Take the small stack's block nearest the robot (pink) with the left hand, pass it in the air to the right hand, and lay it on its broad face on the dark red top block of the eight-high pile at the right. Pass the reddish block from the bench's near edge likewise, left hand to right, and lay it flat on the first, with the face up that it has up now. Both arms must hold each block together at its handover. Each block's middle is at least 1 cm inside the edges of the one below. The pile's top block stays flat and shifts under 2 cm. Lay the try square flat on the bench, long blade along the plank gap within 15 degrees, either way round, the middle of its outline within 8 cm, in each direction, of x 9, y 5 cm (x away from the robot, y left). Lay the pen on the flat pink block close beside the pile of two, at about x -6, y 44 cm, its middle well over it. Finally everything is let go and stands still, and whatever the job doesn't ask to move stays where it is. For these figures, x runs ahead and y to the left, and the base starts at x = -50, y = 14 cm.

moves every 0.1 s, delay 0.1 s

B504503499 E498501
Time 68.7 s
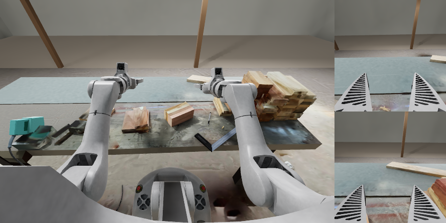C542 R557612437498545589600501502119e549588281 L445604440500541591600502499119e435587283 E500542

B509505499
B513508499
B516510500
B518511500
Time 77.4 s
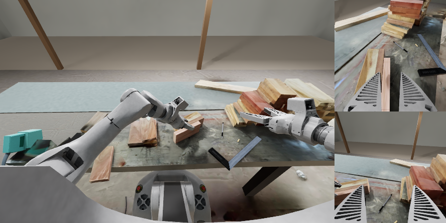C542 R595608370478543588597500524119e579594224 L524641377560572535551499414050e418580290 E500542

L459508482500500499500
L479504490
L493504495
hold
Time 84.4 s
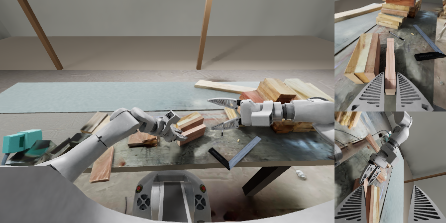C542 R541606362414538533480414547119e605583258 L520654369562571532546499411030e411582281 E500542

R496498502504495496500 L504459490500501498490
R494497502505494496500 L502448487499501497490
R494498502504494496500 L490448483495502493490
R494498503504495496500 L480450482492503489490
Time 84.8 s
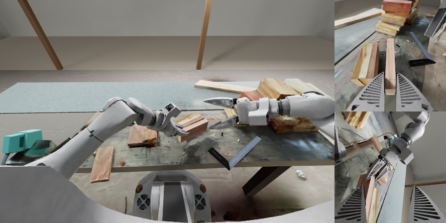C542 R539606362413541528472413540119e606581262 L520638365565570530546496411030e408580280 E500542

R495498503504496496500 L466463483490503487490
R495499501504496497500e504494508 L460472481488504485490
R495498501503497498500e504494506 L456478484487504485490
R498498502502497498500 L456479485487504485490
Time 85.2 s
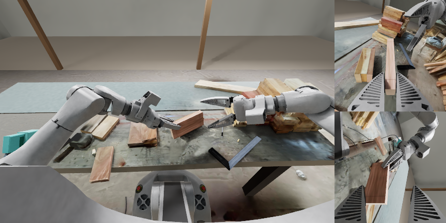C542 R536606362414544525466413534119e607579266 L506622359579559518539474412030e397574274 E500542

R497499501502498498500 L465483489490503488490
R499498502502499498500 L474488492493502491490
R499498501 L488493495497502495490e490487499
L496497498e494491501
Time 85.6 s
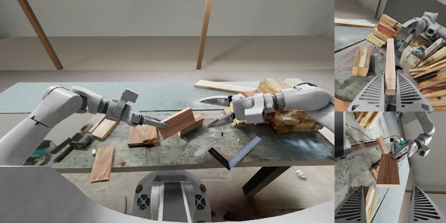C542 R535606362414545524463413531119e607578268 L493616355588548507531457415030e391568271 E500542

L499497501
R501501502 L501496501
R501501502 L501497500
L501497500
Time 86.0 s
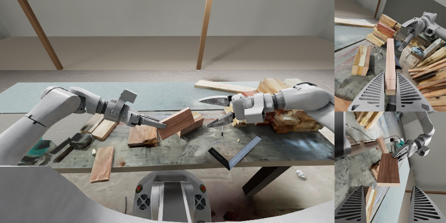C542 R535606362414545524463413531119e607578268 L492616355588547507530457415030e389566271 E500542

L501497500
L501497500
L501497500
L501497500
L501498500
L501498500
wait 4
R492505503
R484509505501500501500
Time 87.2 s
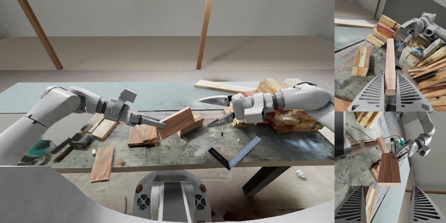C542 R535606363414546524462413531119e606579268 L492615355588547507530457415030e389566271 E500542

R472512507
R465515510
R469510509501500502495
R476505506501500502495
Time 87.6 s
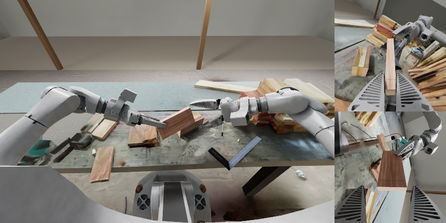C542 R525613366414546525462413531118e600583270 L492615355588547507530457415030e389566271 E500542

R487501503500500502460e498501502
R494498500500499501460e503497501
R501499501500500500460
R501500500500500500460
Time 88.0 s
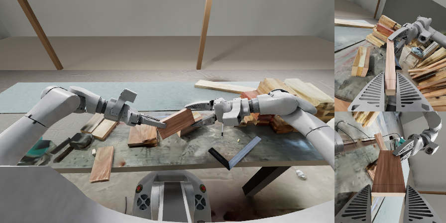C542 R520614367413544524464412530090e597585271 L492615355588547507530457415030e389566271 E500542

R501500500500500500460
R501500500500500500460
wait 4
L500500500500500500530
L499500500500500500530
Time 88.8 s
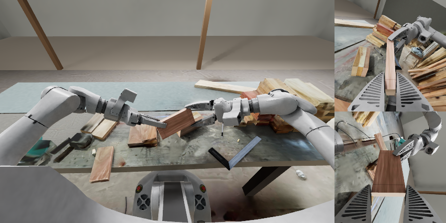C542 R520614367413544524464412530090e597585271 L492615355588547507529457415031e389566271 E500542

R508499501498504502490 L487494498500500500527
R513497502495508504490 L474488498500499500505
R520496501491514508490 L457490493500494503506e477472475
R527497501489518509490 L447493487499491505506e473467459
